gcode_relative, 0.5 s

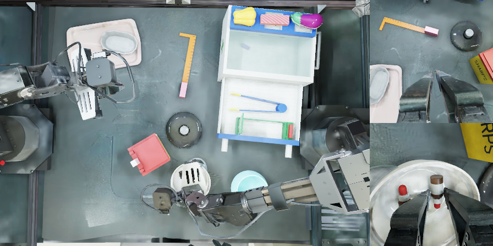R -107 -31 19, 24 21 -95, 95 14 27, 17. L 128 139 195, 12 -63 -77, -98 -19 0, 0. Camera 1 -1 861, 6 -3 -100, 0 -100 3

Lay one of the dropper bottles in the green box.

T1 G91 G1 X-4.6 Y-11.5 Z62.9 A1.6 B1.0 C-0.8 S0.0
